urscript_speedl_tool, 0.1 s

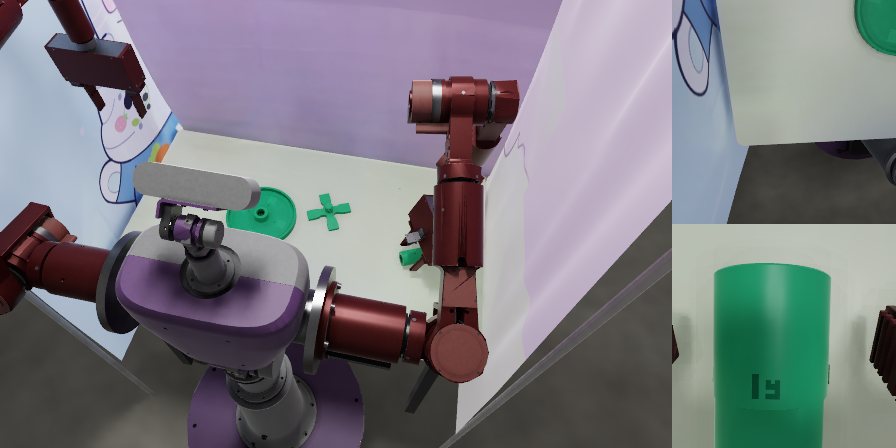R 203 1120 636, -37 92 -10, -23 1 97, 72. L -466 733 784, 3 100 1, 97 -3 -24, 92. Camera 1152, 0 84 55, 100 0 0

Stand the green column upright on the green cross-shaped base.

speedl(in_tool([-0.001, -0.003, 0.012, 0.00, 0.00, 0.00]), a=5) # right
rq_move(61) # right
speedl(in_tool([0.000, 0.000, 0.000, 0.00, 0.00, 0.00]), a=5) # left
rq_move(0) # left
